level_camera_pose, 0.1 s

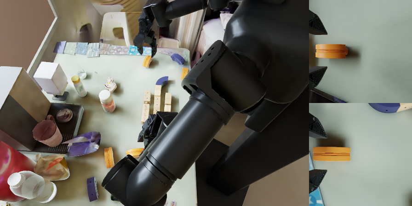R -41 906 911, 0 100 0, -94 0 34, 61. L -57 908 331, -34 94 -5, 13 0 -99, 62. Camera 986, 0 85 53, 100 0 0
R490727478500600500406500534061 L486727333466594495513500401062

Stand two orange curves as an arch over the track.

R490728478500600500406500534062 L485729333466594495513500401062
